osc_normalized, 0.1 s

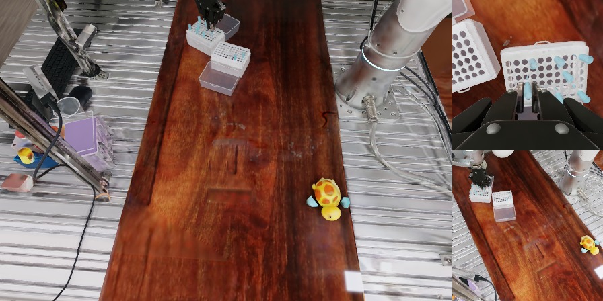R 512 -187 87, 0 0 -100, 79 -62 0, 9. Camera 399 597 691, 4 -45 -89, -100 -7 0

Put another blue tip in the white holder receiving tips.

[0.003, 0.000, -0.012, 0.000, 0.000, 0.000, 1.00]
